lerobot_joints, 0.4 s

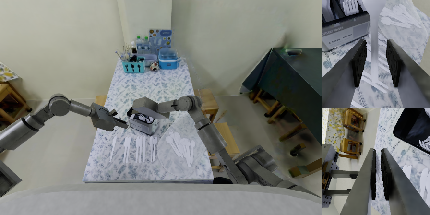R joints 140 -103 -115 -56 43 63 25, 570 140 242, 35 72 -60, 17 -67 -72, 5. L joints -115 -65 134 -104 -58 66 7, 519 194 200, 15 -67 -73, -81 -50 29, 23. Torso joints 359. Base. Head 0 49. Camera 61 2 868, 66 0 -76, 0 -100 0
{"right_j1.pos": 140.1, "right_j2.pos": -103.2, "right_j3.pos": -114.6, "right_j4.pos": -56.4, "right_j5.pos": 42.8, "right_j6.pos": 63.0, "right_j7.pos": 25.1, "right_grip.pos": 6, "left_j1.pos": -115.1, "left_j2.pos": -64.9, "left_j3.pos": 134.3, "left_j4.pos": -103.7, "left_j5.pos": -57.9, "left_j6.pos": 66.0, "left_j7.pos": 6.9, "left_grip.pos": 25, "t1.pos": 359.2, "forward.pos": 0.0, "left.pos": 0.0, "turn_left.pos": 0.0, "pan.pos": 0.0, "tilt.pos": 48.7}

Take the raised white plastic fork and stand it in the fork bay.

{"right_j1.pos": 149.2, "right_j2.pos": -102.0, "right_j3.pos": -122.1, "right_j4.pos": -62.0, "right_j5.pos": 39.4, "right_j6.pos": 67.8, "right_j7.pos": 22.2, "right_grip.pos": 2, "left_j1.pos": -114.8, "left_j2.pos": -62.9, "left_j3.pos": 137.1, "left_j4.pos": -110.5, "left_j5.pos": -46.6, "left_j6.pos": 75.0, "left_j7.pos": -16.9, "left_grip.pos": 25, "t1.pos": 359.3, "forward.pos": 0.0, "left.pos": 0.0, "turn_left.pos": 0.0, "pan.pos": 0.0, "tilt.pos": 48.6}
